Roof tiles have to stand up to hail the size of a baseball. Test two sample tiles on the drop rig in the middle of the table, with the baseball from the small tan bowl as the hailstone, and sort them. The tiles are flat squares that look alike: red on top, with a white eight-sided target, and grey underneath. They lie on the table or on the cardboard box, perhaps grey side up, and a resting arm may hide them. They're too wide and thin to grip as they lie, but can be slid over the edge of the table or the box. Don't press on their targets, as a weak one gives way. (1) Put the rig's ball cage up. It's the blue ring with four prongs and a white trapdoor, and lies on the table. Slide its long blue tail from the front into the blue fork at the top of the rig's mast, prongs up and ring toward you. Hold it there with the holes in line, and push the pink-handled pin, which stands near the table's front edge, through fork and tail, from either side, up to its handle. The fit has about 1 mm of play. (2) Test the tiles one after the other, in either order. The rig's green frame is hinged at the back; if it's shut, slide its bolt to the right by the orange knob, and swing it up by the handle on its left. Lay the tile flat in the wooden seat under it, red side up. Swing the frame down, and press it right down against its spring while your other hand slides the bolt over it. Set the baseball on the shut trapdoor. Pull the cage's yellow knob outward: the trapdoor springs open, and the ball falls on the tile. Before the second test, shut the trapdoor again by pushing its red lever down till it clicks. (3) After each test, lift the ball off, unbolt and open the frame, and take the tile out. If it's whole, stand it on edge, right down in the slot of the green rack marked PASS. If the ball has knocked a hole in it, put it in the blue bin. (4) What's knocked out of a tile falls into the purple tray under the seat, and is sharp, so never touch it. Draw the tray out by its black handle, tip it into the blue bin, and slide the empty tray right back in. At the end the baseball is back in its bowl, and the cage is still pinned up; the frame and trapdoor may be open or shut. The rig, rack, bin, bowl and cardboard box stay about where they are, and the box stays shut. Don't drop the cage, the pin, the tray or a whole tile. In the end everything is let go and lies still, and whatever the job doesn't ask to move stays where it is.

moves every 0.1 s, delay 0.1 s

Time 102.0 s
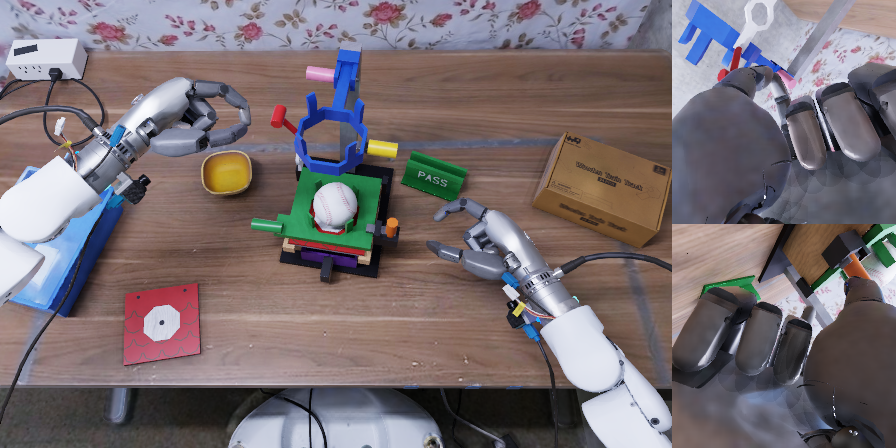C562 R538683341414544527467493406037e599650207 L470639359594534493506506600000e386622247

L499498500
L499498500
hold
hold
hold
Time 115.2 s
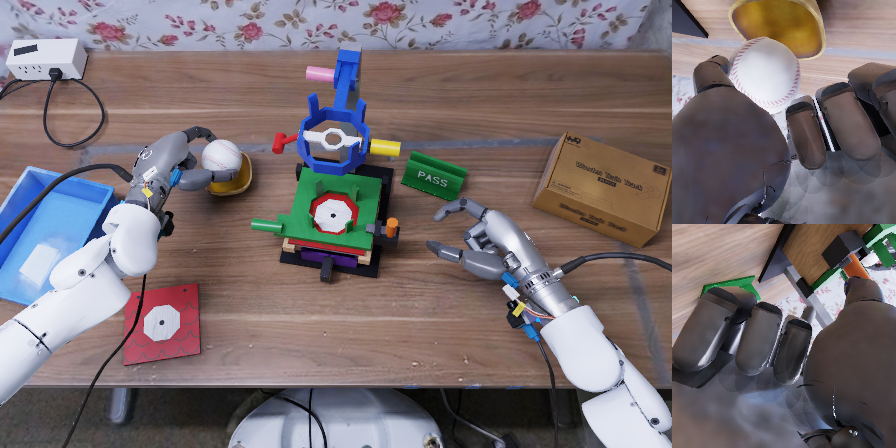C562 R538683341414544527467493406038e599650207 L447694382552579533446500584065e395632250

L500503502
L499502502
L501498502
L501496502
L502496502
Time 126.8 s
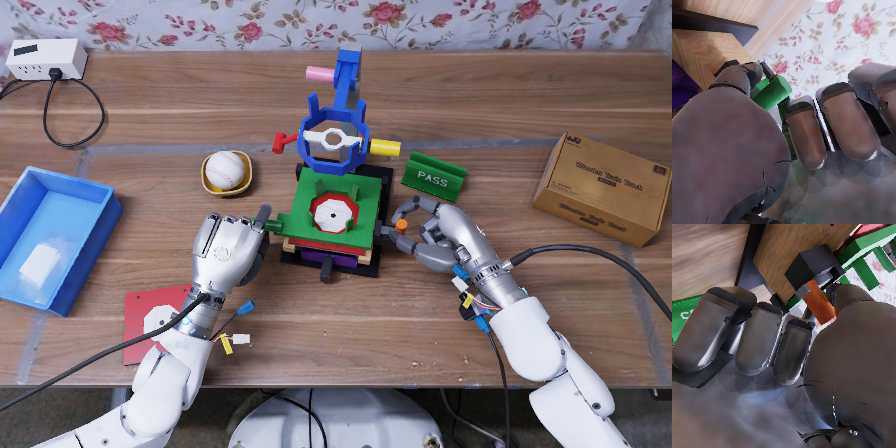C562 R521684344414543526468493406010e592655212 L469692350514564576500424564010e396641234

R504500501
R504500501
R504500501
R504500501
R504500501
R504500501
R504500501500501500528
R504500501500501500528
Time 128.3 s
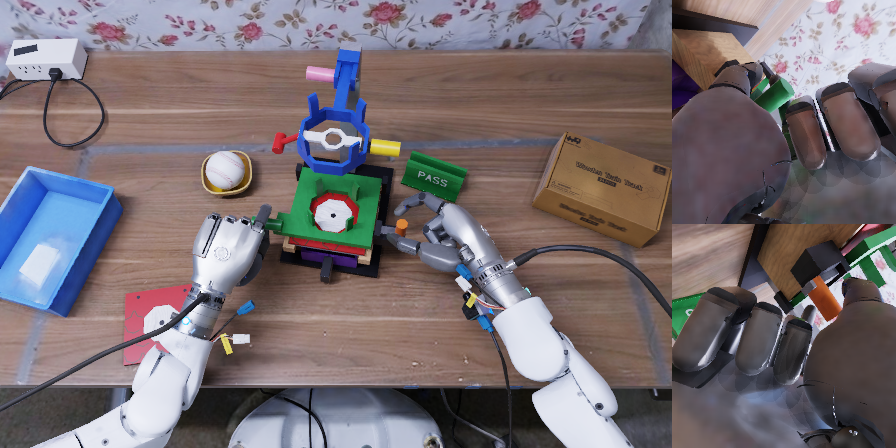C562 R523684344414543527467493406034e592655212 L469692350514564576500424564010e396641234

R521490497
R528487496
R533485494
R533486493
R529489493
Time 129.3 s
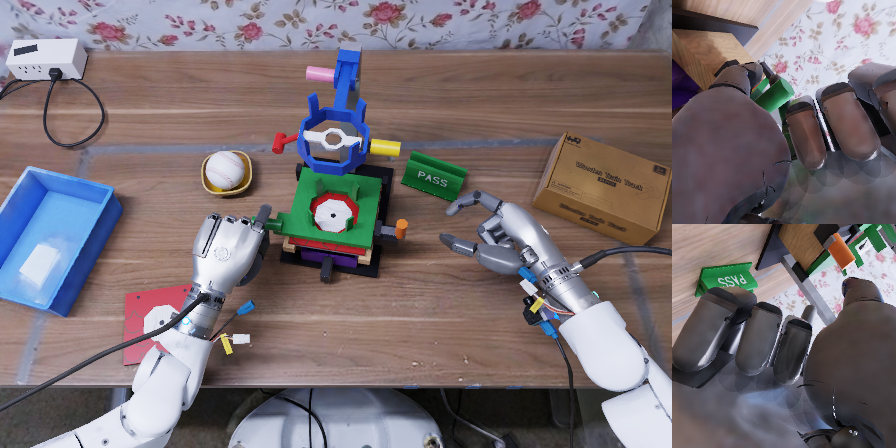C562 R542676340414543527467493406034e602648205 L469692350514564576500424564010e396641234

R510496497
R508496498
R507496498
R507496498
R508496498
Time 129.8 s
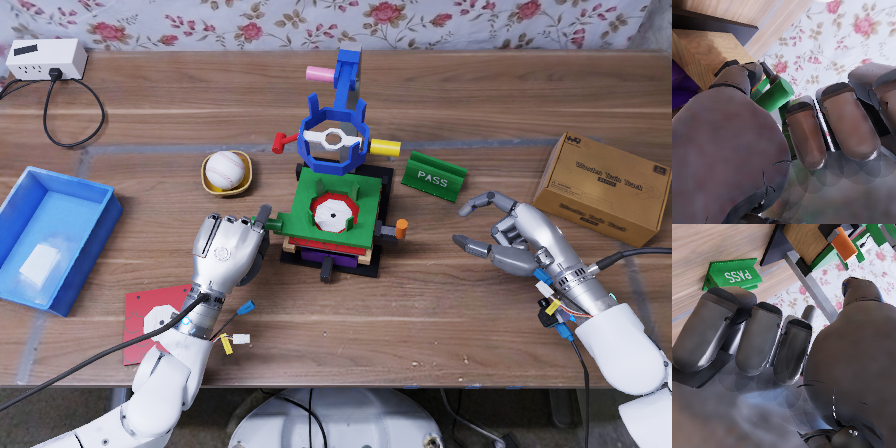C562 R546674338414543527467493406034e603646203 L469692350514564576500424564010e396641234

R506497499
R503499500
hold
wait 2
R496497500501499501500e501500502
R483489500501497504500e503499507
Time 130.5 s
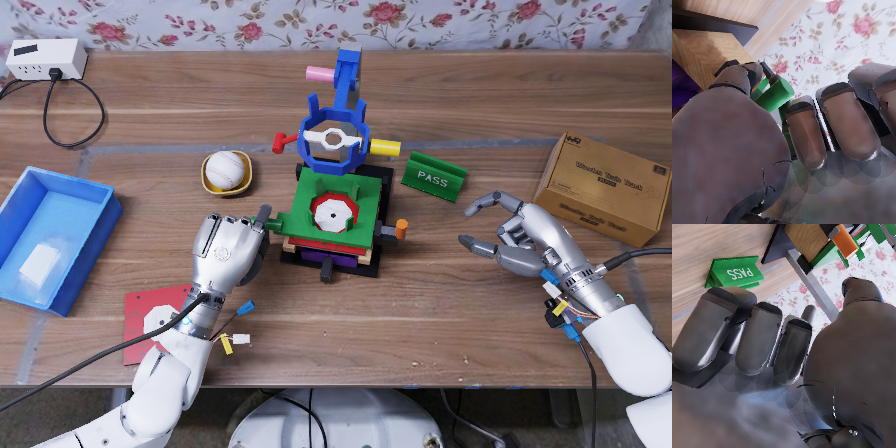C562 R547673338414543527467493406034e604645203 L469692350514564576500424564010e396641234

R465478499501494508500e505497513
R449468496501491512500e508495519
R439464490499489515500e510493524
R434464484497488517500e512490527
R434467478494487518500e513487529
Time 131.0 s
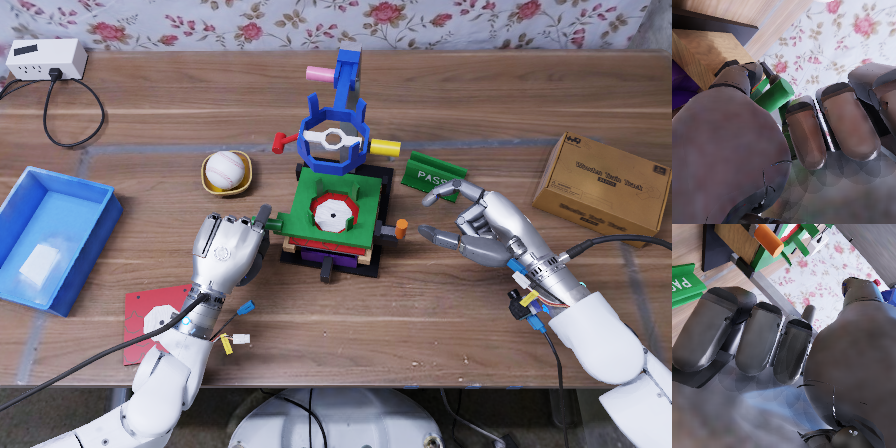C562 R527660335405525516480487403034e608642210 L469692350514564576500424564010e396641234

R439475474489488518500e514484529
R448485472485490516500e515481528
R458496471481492514500e515478526
R470507472478494511500e515475523
R482518474476497509500e515474519
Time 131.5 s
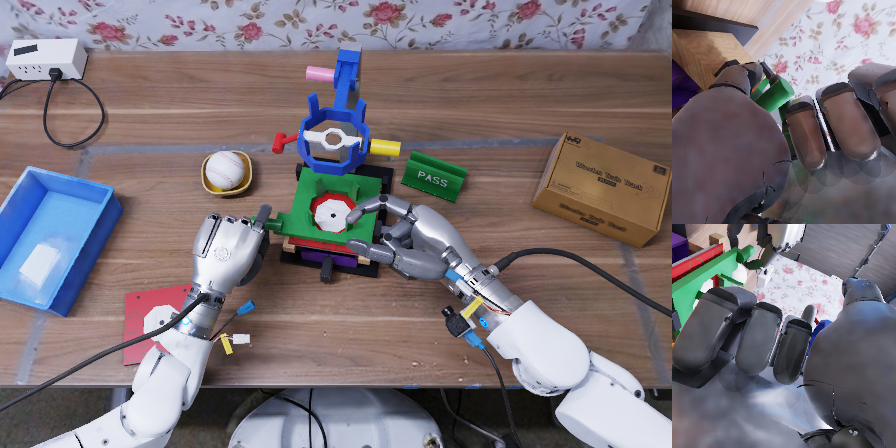C562 R503652324400496499502460408034e615634222 L469692350514564576500424564010e396641234

R493527477475501506500e514473516
R502534480475503503500e513473512
R509535482476504501500e512474508
R514534485478505499500e510477505
R516530487482506499500e508480503
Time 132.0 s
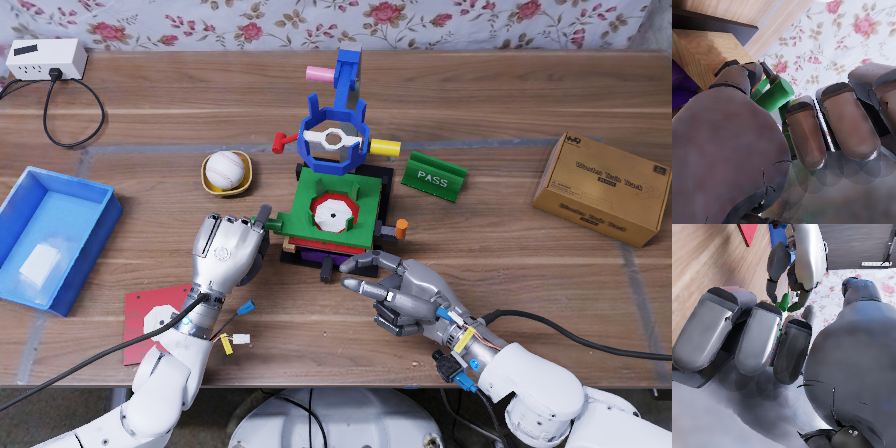C562 R503667314401488508504425434034e621622229 L469692350514564576500424564010e396641234

R514523490487505499500e506485502
R508514493492503499500e503491501
R503504498497501499500e501496500
hold
hold
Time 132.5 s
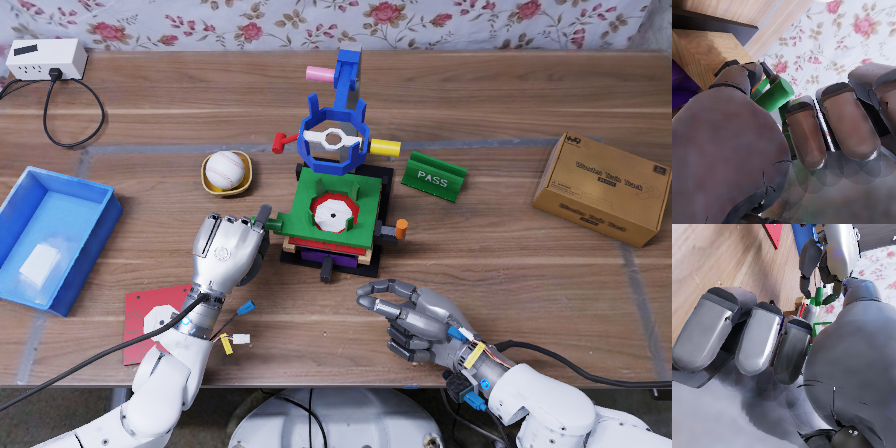C562 R508675311402492516499415447034e623616229 L469692350514564576500424564010e396641234

hold
hold
R499498502500501501500e499502501
R496490511498504505500e497505504
R492480522496508510500e494510509
R488470531495512515500e491514516
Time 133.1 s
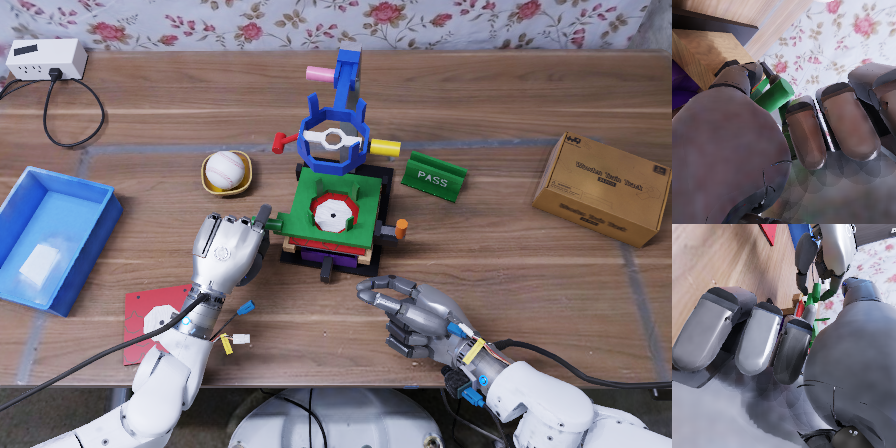C562 R508673314403488520500414449034e622617231 L469692350514564576500424564010e396641234

R485467536493514518500e488516523
R482468536489515519500e484516529
R479473535486514518500e481514535
R475480529483513517500e478510541
R471490521480511514500e476505546
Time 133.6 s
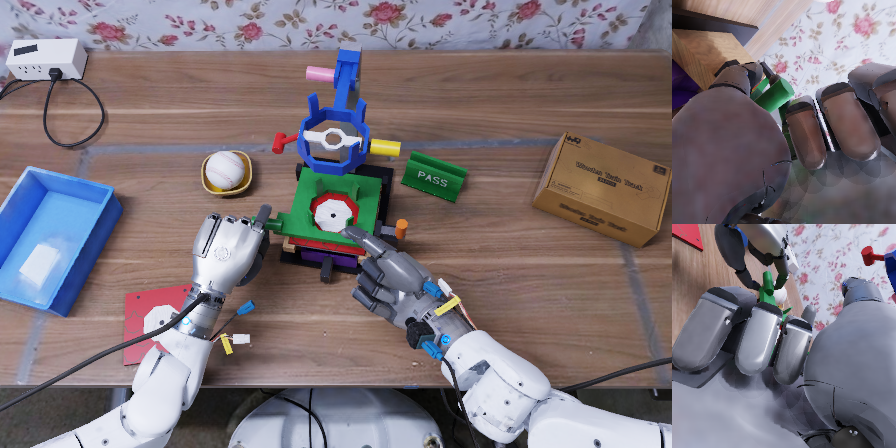C562 R502662331419469550515407466034e616624243 L469692350514564576500424564010e396641234

R467501509478507509500e474498549
R467510498478505504500e473491549
R471517489478503499500e473485548
R477522480479501495500e474480545
R487524477482501492500e476476540
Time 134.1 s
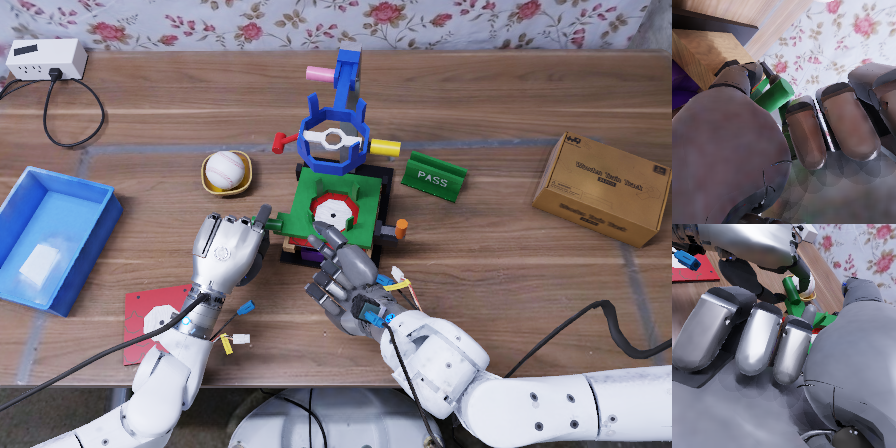C562 R490670331431489571520402504034e604622264 L469692350514564576500424564010e396641234

R496523477485501489500e478476534
R503520479488500489500e482477527
R505514485492499491500e487480519
R505507492496499494500e492487512
R501501498e496494506
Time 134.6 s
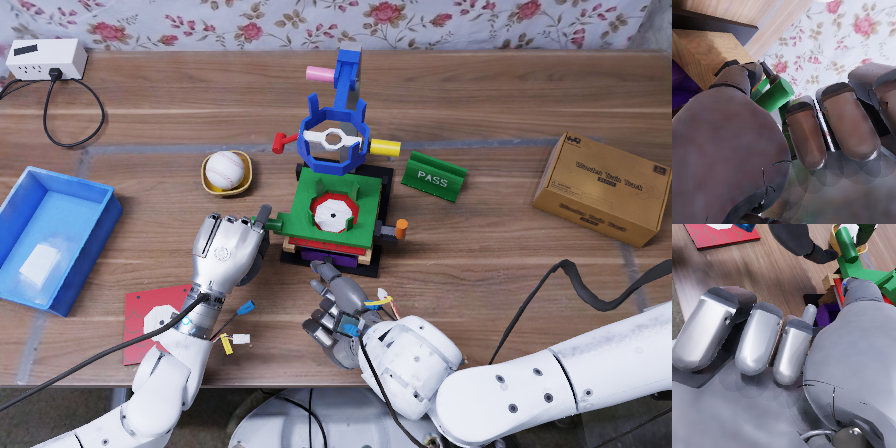C562 R491681321432517572505404527034e595613278 L469692350514564576500424564010e396641234

hold
hold
hold
hold
R500511510500500500487 L500492502496500500500
R500522521500501500487 L501484503493500501500
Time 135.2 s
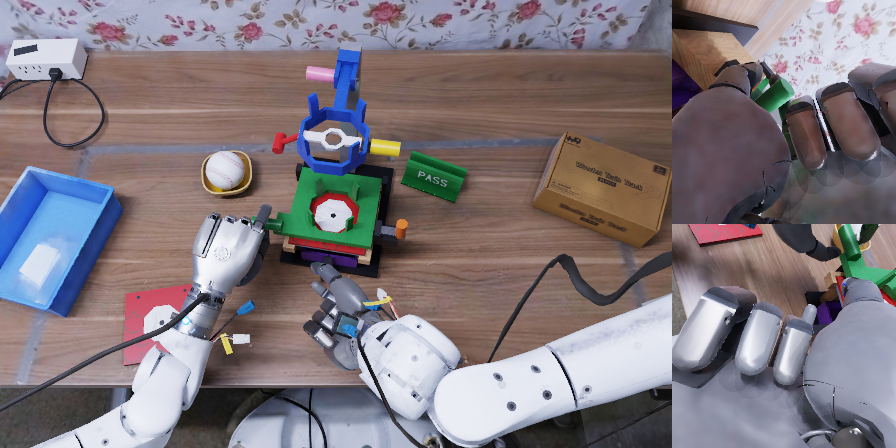C562 R490682321432518571504404528032e595612279 L470692350514565575500424566010e395641235

R501521521500501500494 L501480504495500501500
R500520520e493497506 L502473507492500501500
R499522523e491497507 L503466511487500502500
R501517523 L503463513491501502500
R501508513 L505460519492501501500
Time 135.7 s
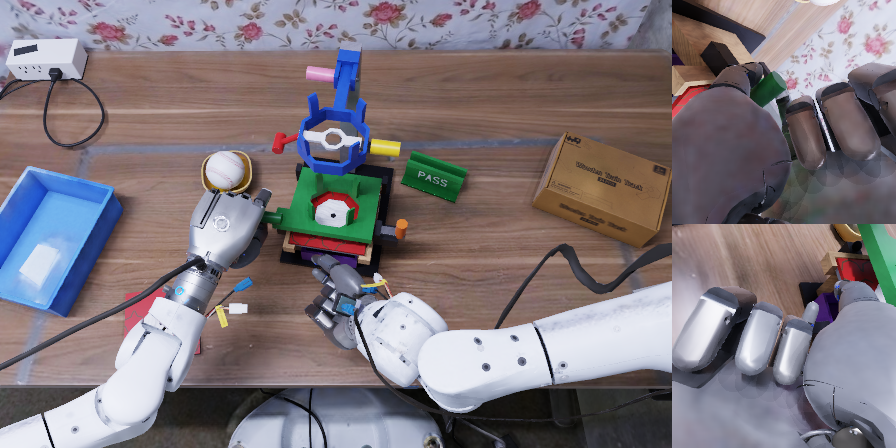C562 R491693331432518571504404528022e593612280 L470684352511578561502438579010e389632238

R499502503 L505466522488500502500
L504466521492501502500
L505465527493501502500
L505473530488500502500
L504474528491500501500
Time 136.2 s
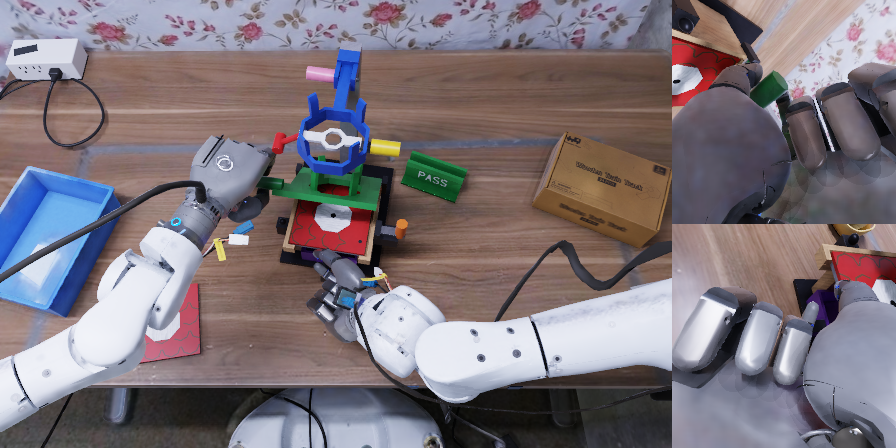C562 R491694333433518572504404528022e592613280 L472673360508590542505458590010e387623247

Re497496503 L503475533492500502500
Re497496503 L504483536488500503500
L502483533491499502500
L501485535491499502500
L503490539488499502500
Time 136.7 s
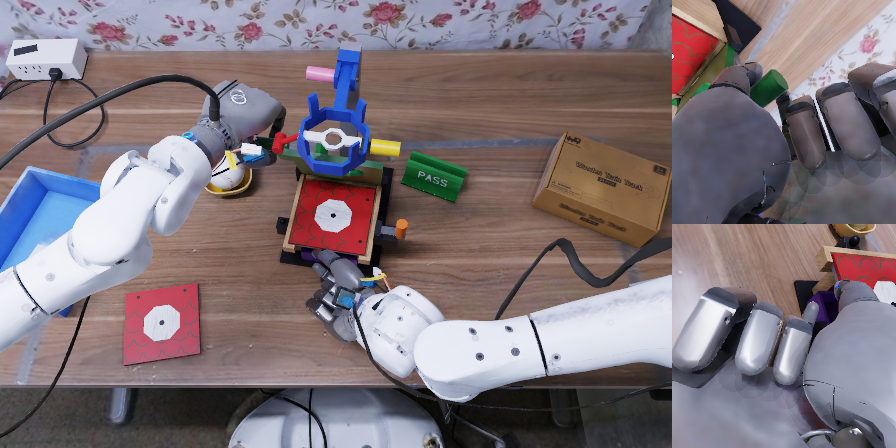C562 R490694333432518571504404528022e591612281 L475668373505597522506478597010e394618262

L502491534492499502500
L501496529493499502500
L501499527492500502500
L499499522494499501500
L491496511
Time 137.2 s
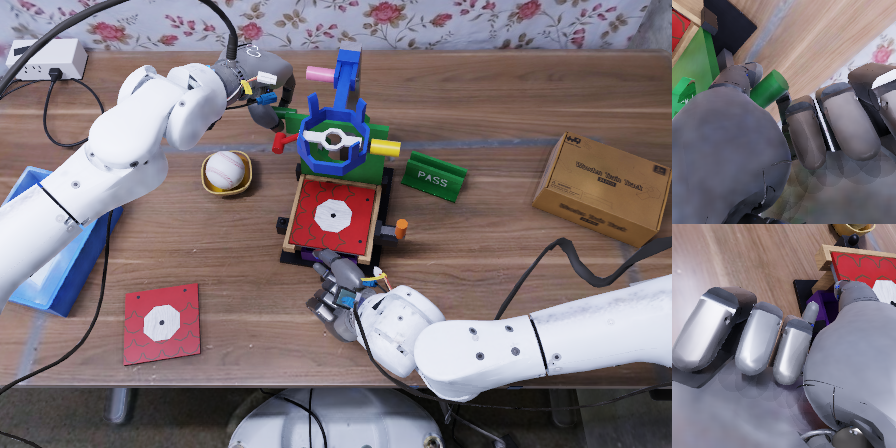C562 R491694334433518572504404528022e591612281 L477668386501600505507495600010e406612275

L485494505502499500500
L486494504
L490496502
L490496502
L489496502502500499500
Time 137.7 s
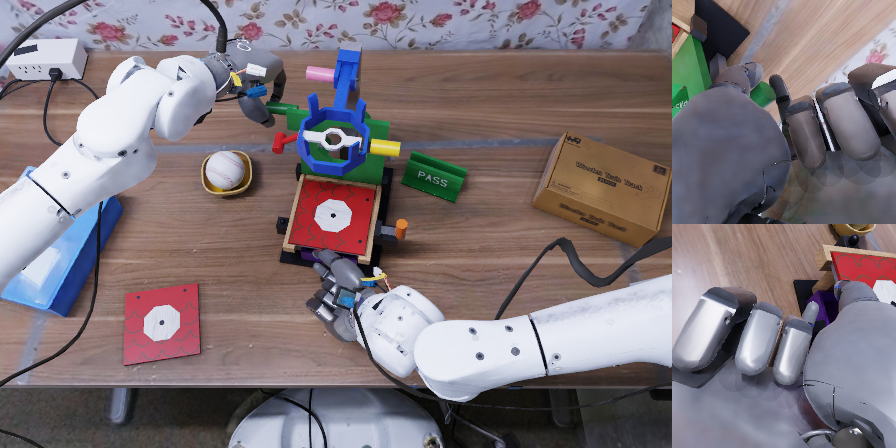C562 R491694333433518572504404528022e591612281 L473667387501600505507495600010e405611275

L490497502
L491498502
L492500500
L492500500
L494500500
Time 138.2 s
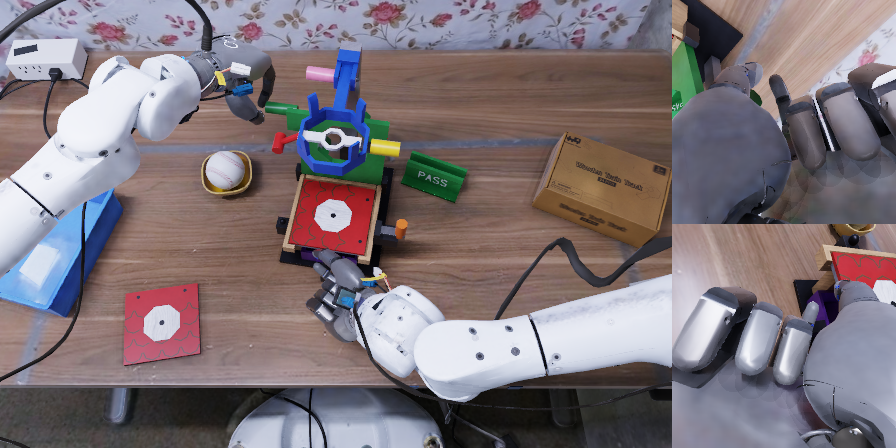C562 R491694333433518572504404528022e591612281 L469666388501600507507493600010e403610274

L498500500
hold
hold
R501500504501501499500
R501500509503502499500
R502500513505502499500
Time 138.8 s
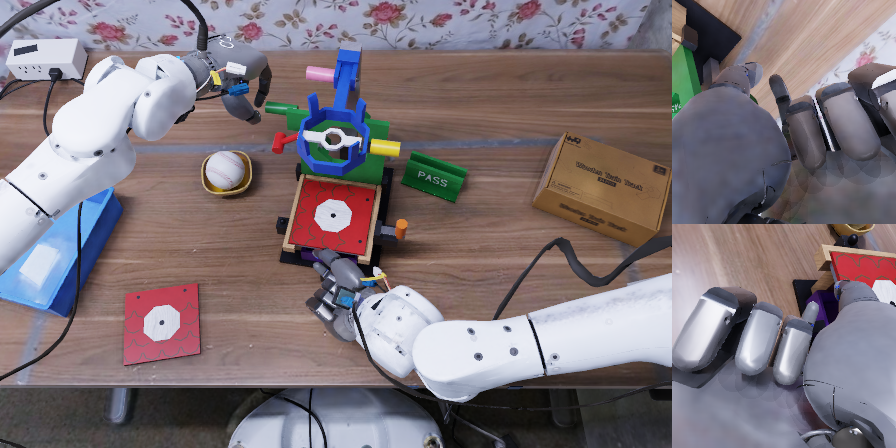C562 R491694334433518572504404527022e591612281 L468666388501600507506493600010e402610274

R502501513505502499500
R502502510503502499500
R501501506
R501501506502501500500
R501500508503501499500
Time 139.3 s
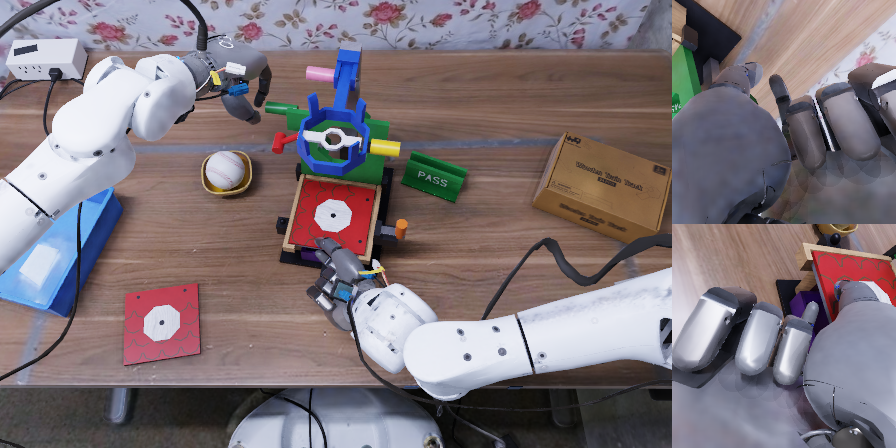C562 R491694339436514575503402521022e588613282 L468666388502600507506493600010e402610274

R502501508503501499500
R502501507503501499500
R502501507503502499500
R501502503
hold
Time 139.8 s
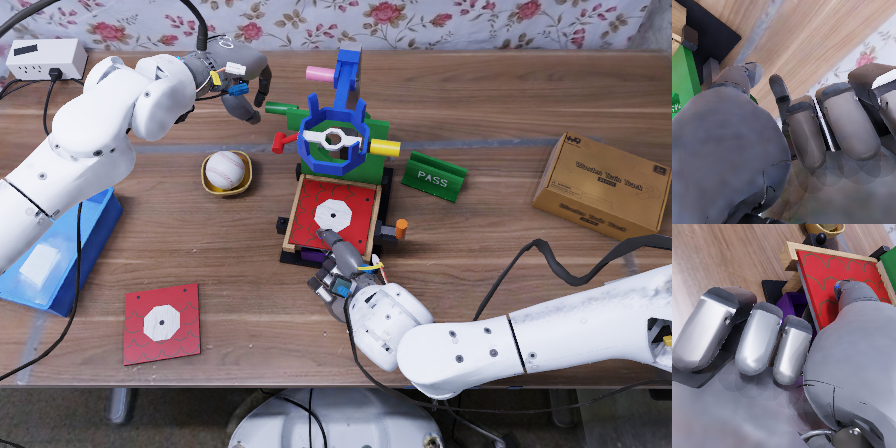C562 R492693343437511577502401516022e587614283 L468666388502600507506493600010e402610274

hold
hold
hold
R500500500500500500478 L495504493500496498532
R500500500500500500478 L490508486499493496532
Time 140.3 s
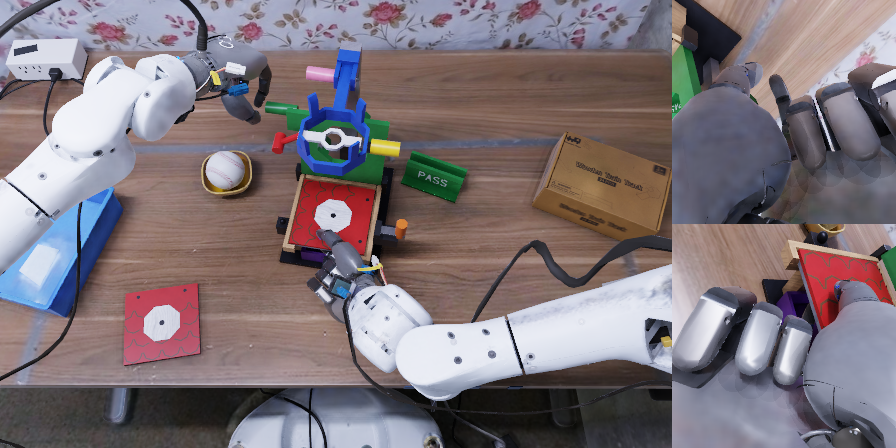C562 R492694343438511577502401516014e586614283 L468666388502600507505493600017e402611273

L484514477496490493517
L483515473496488491500
L486511479497490494500
R500493500 L487511477497491494500
R500486499 L485511475497489492500
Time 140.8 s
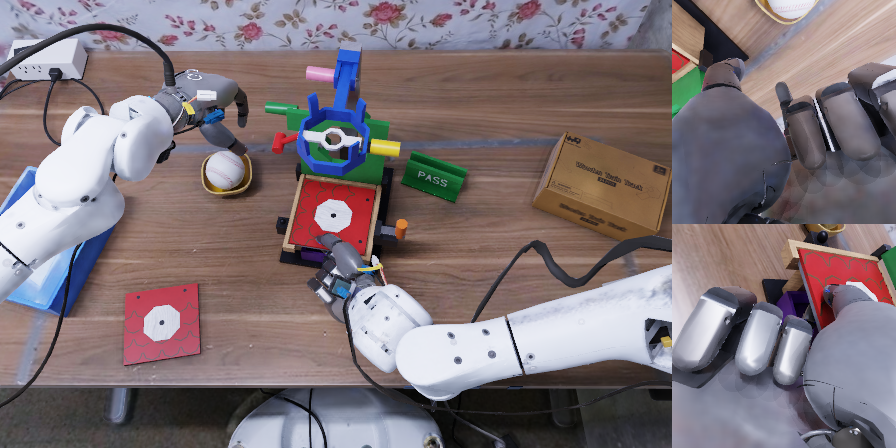C562 R492694343438511577502401516006e587614283 L460672378513599503487499599039e394615263

R499486499 L485511479497490494500
R499481490499498503497 L487512478497491494500
R500476481498497504497 L486510476497489492500
R500477481498498504497 L484511478497490494500
R505474490496495507497 L486511476496491494500
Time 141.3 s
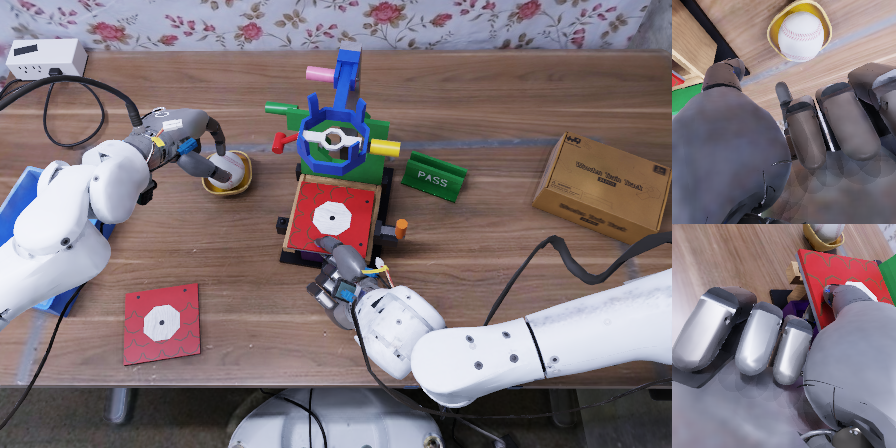C562 R492686337435511575505402519006e592610281 L452677367525597501469507595039e388618253

R512471495494492511497e546474476 L484511474496489492500
R515472504496495509497 L485510479497490495500
R520471507497495509497 L486511479497491495500
R521469503496492510497 L486510476497489493500
R525472508497494508497 L483510478497490494500
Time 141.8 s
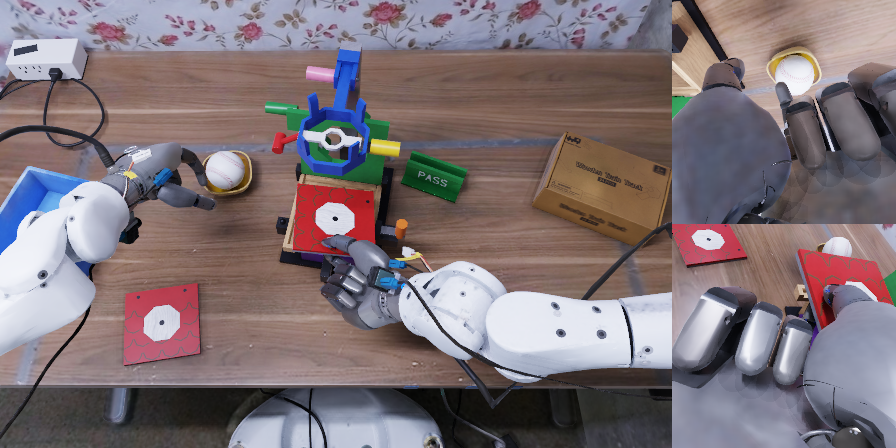C562 R496675332424507564517406530006e608600271 L445682356536593501455517587039e383619243

R528473512498493506497 L486509479498491495500
R530474509498491506497e522484469 L486508479498490494500
R535473512498491506497e518486472 L485511477497490494500
R537475513499490504497 L483511477497490494500
R538477512501488502497 L482510477497489493500e497506473
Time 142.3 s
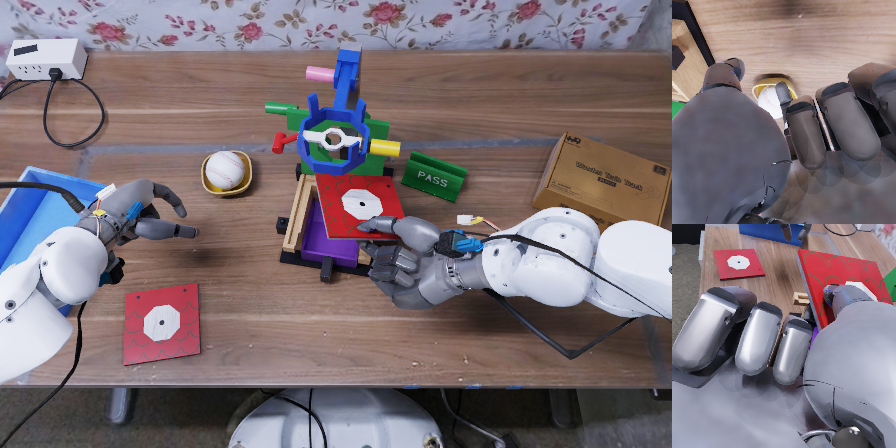C562 R509664333413502549520411540006e620592258 L437687346546589503442527577039e380619232

R535479513502489501497 L484509478497490494500e499508474
R535482512503488499497 L484511476496488492500
R536484511505485497497 L482512474496486491500
R525488511504490497497 L486509481498490494500
R523490512505490497497 L488509483498490494500
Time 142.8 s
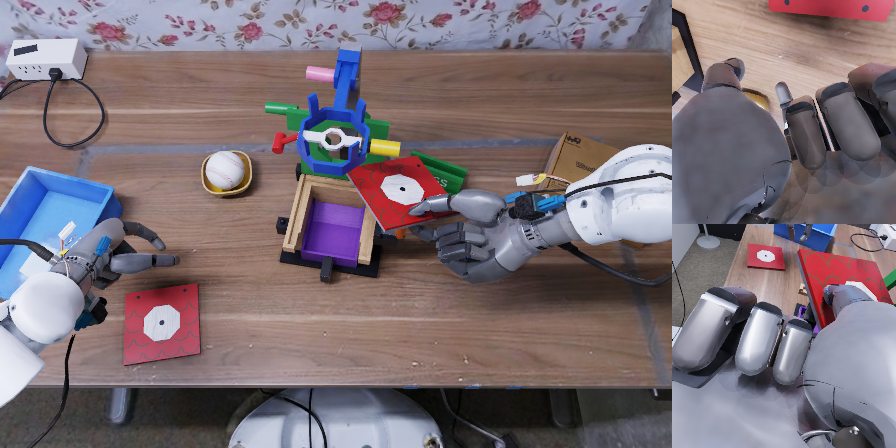C562 R525657335404502527509409541006e620588257 L429692334556582508433539562039e379622220

R525492507507484497497 L488510482497487491500
R530494514510484496497 L490509485497491494500
R526494516511485496497 L495503494499497498500
R521498514511485496497 L498499501
R519500515512485496497e489495515
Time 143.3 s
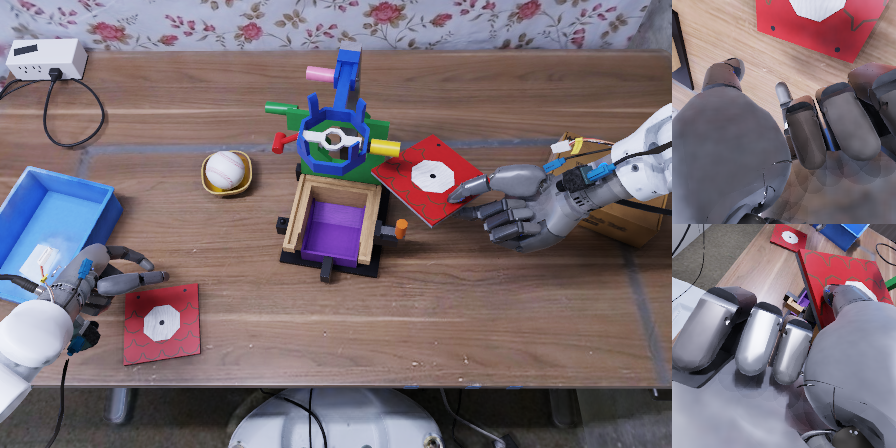C562 R539656339400508501492404528006e616586264 L425695329562578513429547552039e379624212

R516502516513486497497e491494512
R515503516514486497497
R513506517515487497497
R511508518516488498497
R510510518516489498497
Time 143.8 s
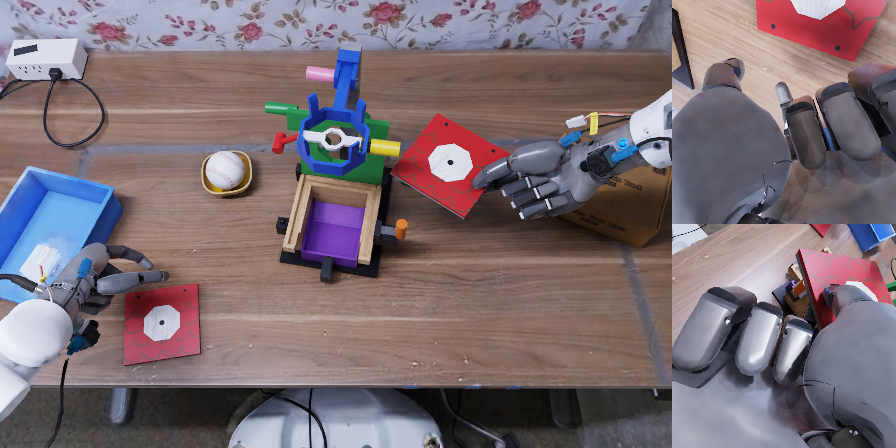C562 R548659348404518479482402499006e613585269 L425695329561578513429547552039e379624212

R511513517516489497497
R509514518517491497497
R508514519517492498497
R508515519518493498497
R509516519518494497497
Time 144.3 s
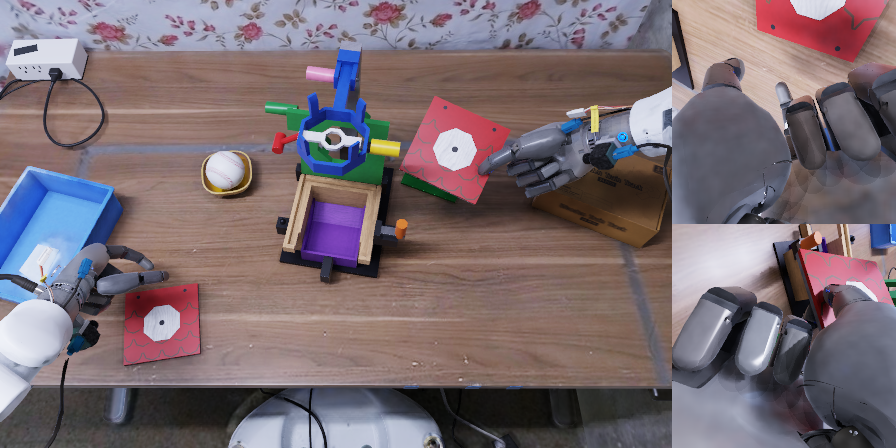C562 R552665358409531471480408465006e613589269 L425695329562578513429547552039e379624212

R507516518518496496497
R507515519518498496497
R505513517519498496497
R504513516519499495497
R503514515518500494497
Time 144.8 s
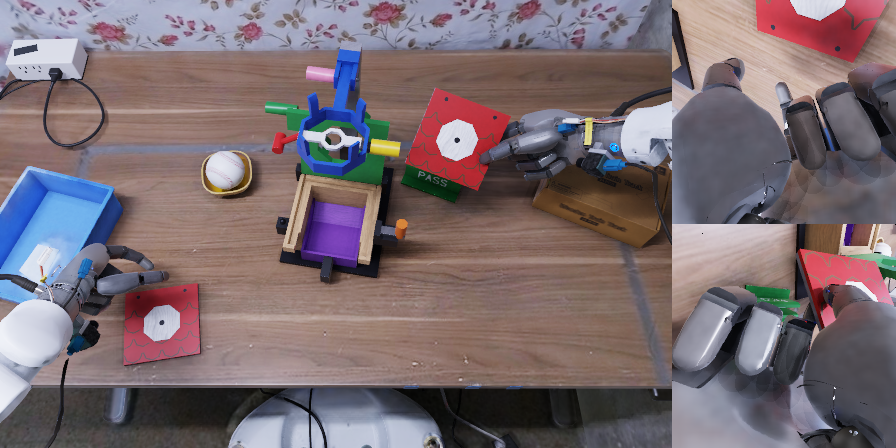C562 R556672368414547479476428435006e614594266 L425695329562578513429547552039e379624212

R502513514518501493497
R501513512517502492497
R501513510516503492497
R500512509516504491497
R499512507516505490497
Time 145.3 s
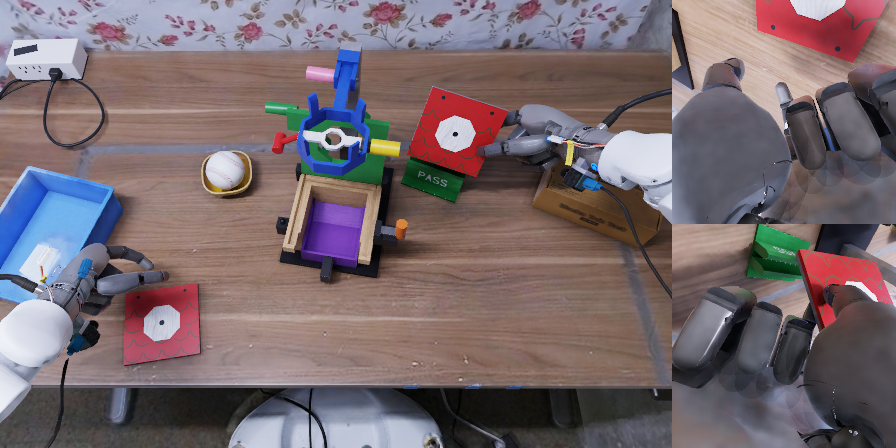C562 R558677377422563500464456418006e616598263 L425695329562578513429547552039e379624212

R497511505515505490497
R497511504514505489497
R497511503514506488497e497503503
R494511502513506488497e495504506
R492511500508503492497
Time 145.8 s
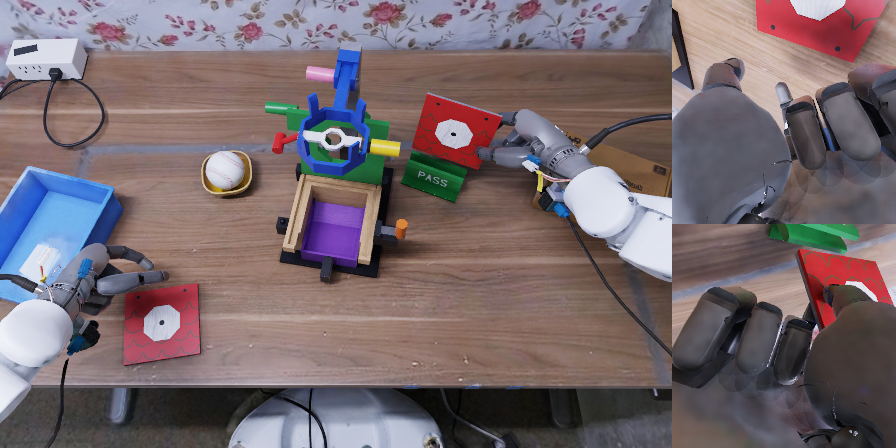C562 R559682381439574527449489415006e616601261 L425695329562578513429547552039e379624212

R494510500504501497497
R498510500502501499497
R500510500501501499497
R498508500501500499497
R498507501502500498497
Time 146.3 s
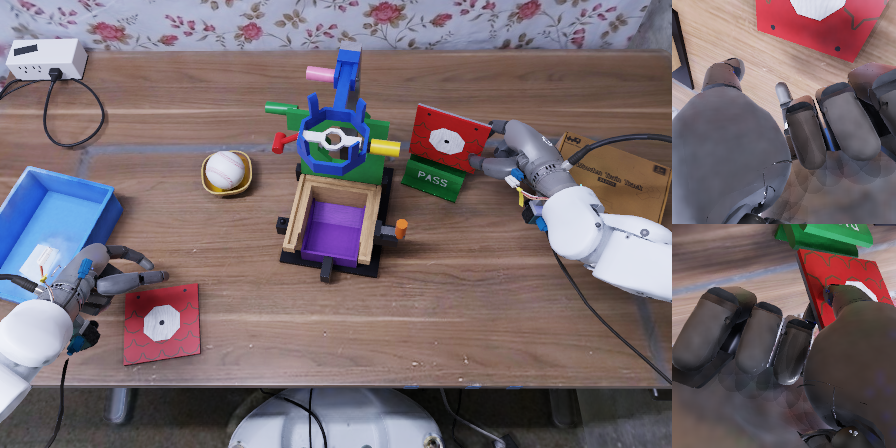C562 R557687381444576534446498416006e614604263 L425695329562578513429547552039e379624212

R499508500
R499506500501501499497
R500503500
hold
hold
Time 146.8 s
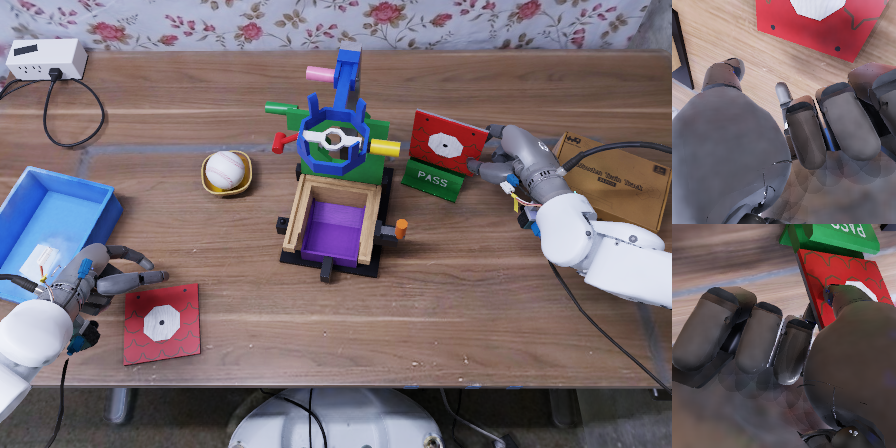C562 R557690381446576536445500416006e612606264 L425695329562578513429547552039e379624212

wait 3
R498502501501500501497
R497505502502499502497
R499506501
R501507501
R501506501
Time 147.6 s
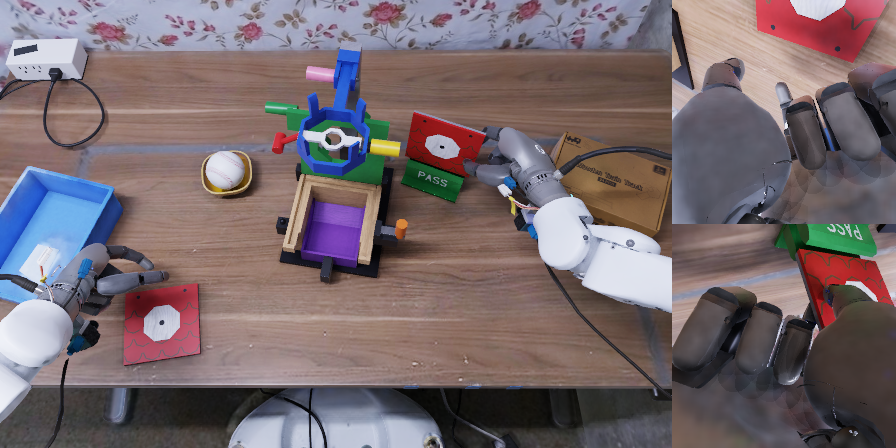C562 R556691382444575536446501416006e611607265 L425695329562578513429547552039e379624212

R500505501
R501505500
R500506500
R500505500
R500506500
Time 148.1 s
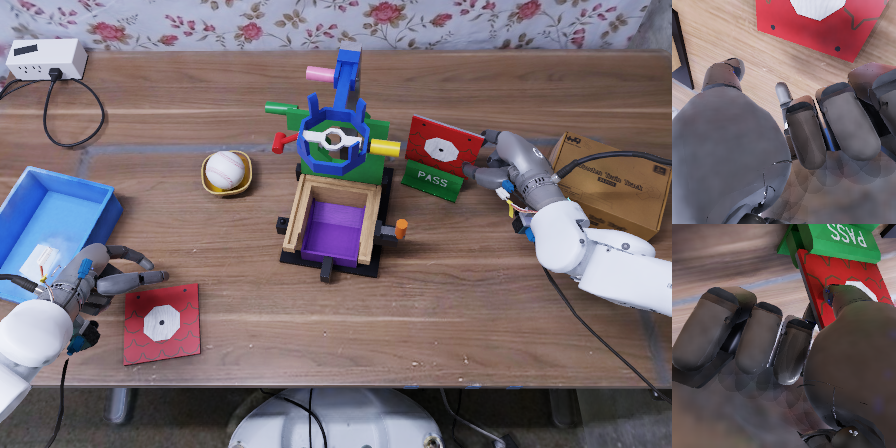C562 R556694382444575537446501416006e610609265 L425695329562578513429547552039e379624212

R501507500
R501506500
R501506500
R500507501
R500506501
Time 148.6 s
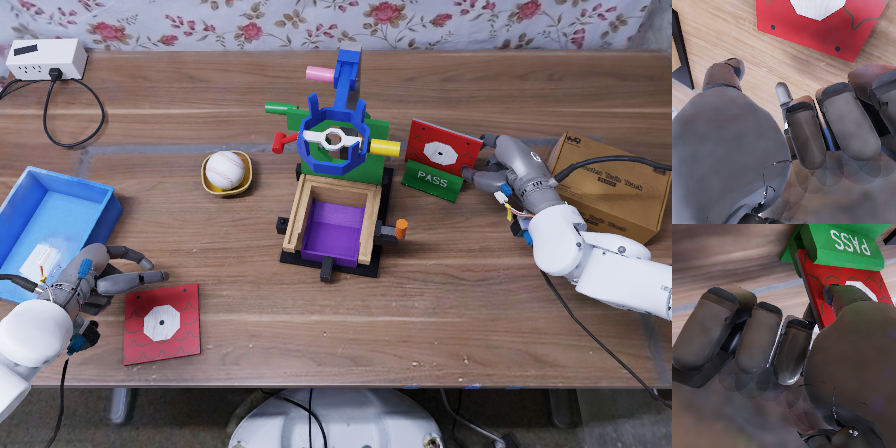C562 R556697382444575537446501416006e609610266 L425695329562578513429547552039e379624212

R500506500
R501506500
R501506500
R501506500
R500507500
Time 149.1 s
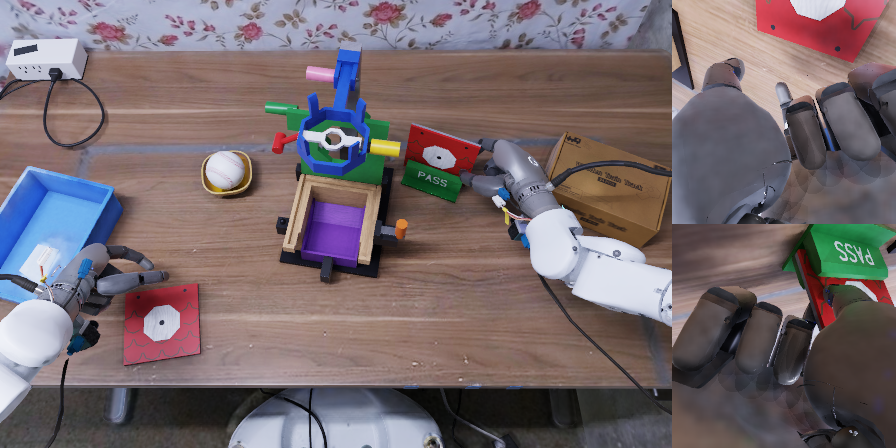C562 R556700382444575536446501416006e608612267 L425695329562578513429547552039e379624212

R500505501
R501503500
R501500501
hold
hold
